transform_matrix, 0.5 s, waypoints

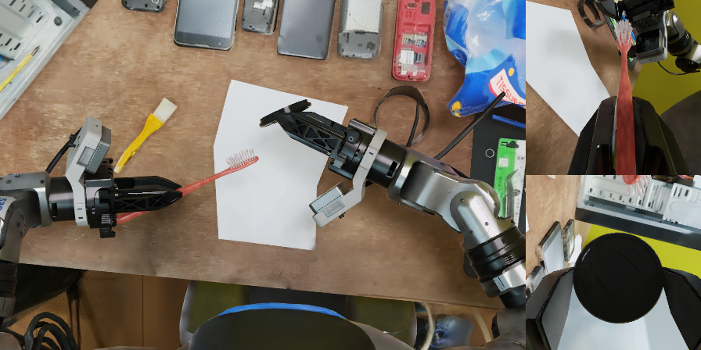R 251 4 117, 44 89 -11, -14 19 97, 61. L 170 137 111, 7 -97 -22, -49 -22 85, 11. Camera 168 3 878, 3 4 -100, 0 -100 -4
right matrix: -0.887 -0.136 0.440 0.251 0.414 0.186 0.891 0.004 -0.203 0.973 -0.108 0.117; gripper: 0.061
left matrix: 0.872 -0.485 0.066 0.170 -0.050 -0.222 -0.974 0.137 0.487 0.846 -0.218 0.111; gripper: 0.011

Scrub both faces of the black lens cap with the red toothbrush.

right matrix: -0.874 0.261 0.411 0.247 0.459 0.159 0.874 0.020 0.163 0.952 -0.259 0.109; gripper: 0.020
left matrix: 0.653 -0.744 0.143 0.166 -0.195 -0.348 -0.917 0.150 0.732 0.570 -0.373 0.105; gripper: 0.000
